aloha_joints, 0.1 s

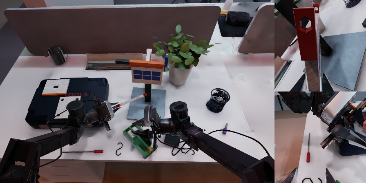R joints 28 99 59 18 -58 -17, 315 41 178, 1 98 -20, 100 -2 -6, 30. L joints -7 101 49 36 46 47, 437 132 141, 58 -79 -20, -74 -40 -54, 11. Camera 4 -4 815, 61 6 -79, 5 -100 -3
[-0.123, 1.770, 0.851, 0.637, 0.798, 0.825, 0.13, 0.484, 1.725, 1.037, 0.307, -1.009, -0.302, 0.34]

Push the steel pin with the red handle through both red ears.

[-0.122, 1.817, 0.928, 0.639, 0.902, 0.764, 0.00, 0.531, 1.760, 1.025, 0.353, -0.963, -0.306, 0.34]
